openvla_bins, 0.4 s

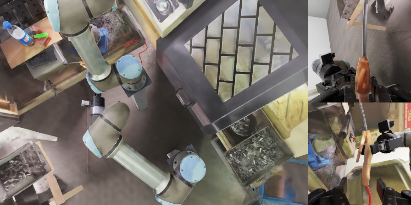R -318 -133 1452, -3 -96 29, 25 -29 -92, 55. L -375 -221 1444, 5 93 37, -4 -37 93, 28. Camera 1730, 0 -16 -99

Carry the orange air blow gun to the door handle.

127 153 131 103 147 125 160 166 86 76 161 58 84 0
